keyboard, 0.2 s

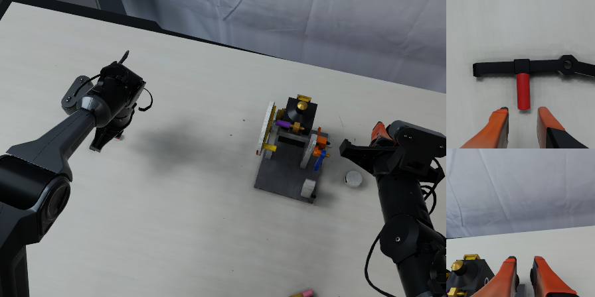R 266 629 325, 10 38 92, 95 22 -20, 14. L -241 833 445, -29 95 15, 40 -2 92, 23. Camera 895, 0 91 42, 100 0 0

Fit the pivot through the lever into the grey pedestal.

R> x1 L> a1 f2 q1
